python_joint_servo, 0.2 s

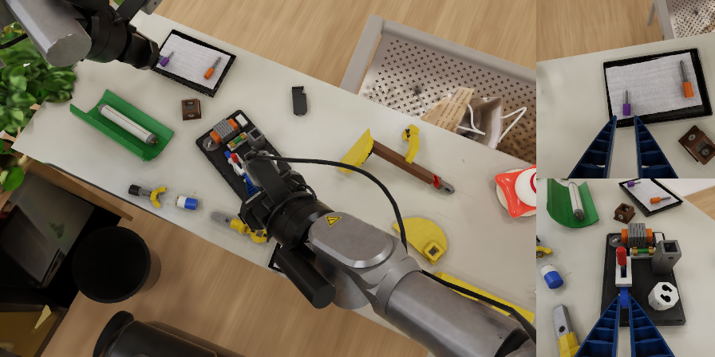R joints -90 -68 112 -113 -4 8 -8, 413 -58 44, 38 63 -68, 86 -51 0, 10. L joints -70 52 -58 -69 71 57 70, 588 223 55, 47 -11 -87, -23 -97 0, 21. Camera 228 -157 758, 27 10 -96, 35 -94 0
right.servo_j([-1.574, -1.191, 1.956, -1.974, -0.071, 0.138, -0.145])
right.gripper.move(0.010)
left.servo_j([-1.223, 0.909, -1.016, -1.197, 1.232, 1.003, 1.226])
left.gripper.move(0.021)

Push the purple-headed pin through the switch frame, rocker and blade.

right.gripper.move(0.000)
left.servo_j([-1.215, 0.886, -1.020, -1.162, 1.232, 0.981, 1.243])
